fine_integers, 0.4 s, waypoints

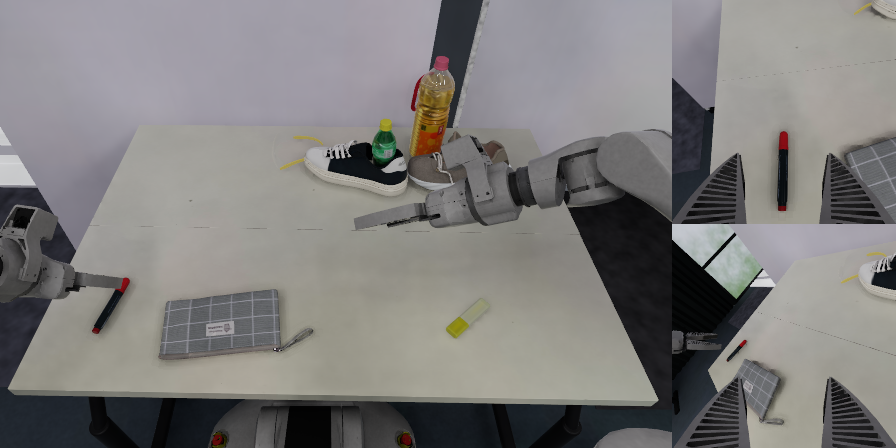R 546 -123 220, 26 77 -58, 56 -61 -56, 94. L 502 398 113, 54 -10 -84, -18 -98 0, 94. Camera -10 -32 815, 68 -2 -73, -1 -100 2
54635,-12264,21999,-21965,-5511,-6288,9431,50152,39827,11328,29509,-2650,8747,9400

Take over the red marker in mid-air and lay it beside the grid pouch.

54635,-12249,22010,-22010,-5494,-6206,9564,49826,39925,12115,29477,-2615,8785,9592
